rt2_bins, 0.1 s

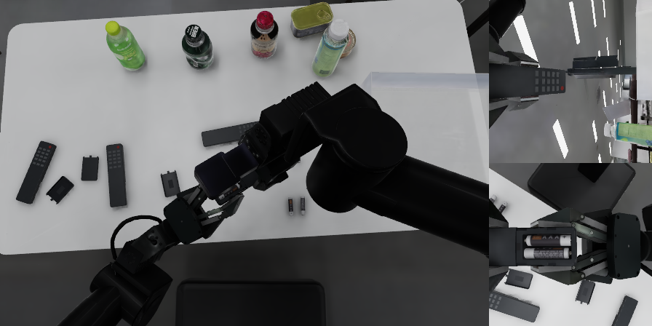R 416 -5 220, -16 22 -96, 82 57 0, 38. L 385 39 217, 54 -78 33, 82 57 0, 38. Camera 304 1 853, 20 2 -98, 1 -100 -2

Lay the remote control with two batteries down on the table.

0 128 128 128 128 128 128 207 128 128 128 128 128 129 202
